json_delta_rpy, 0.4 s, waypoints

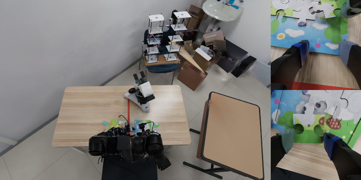R 171 -118 35, 33 11 -94, 32 -95 0, 41. L 191 -52 16, 10 -87 -47, -99 -12 0, 40. Camera -155 -47 1329, 51 -1 -86, 0 -100 1

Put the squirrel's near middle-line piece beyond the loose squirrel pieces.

{"right": {"position": {"x": 18.7, "y": -45.9, "z": 5.1}, "rotation": {"roll": -0.1, "pitch": 0.0, "yaw": -4.4}, "grip": 0.33}, "left": {"position": {"x": -9.3, "y": 18.7, "z": -21.6}, "rotation": {"roll": 5.3, "pitch": 0.6, "yaw": -0.7}, "grip": 0.39}}
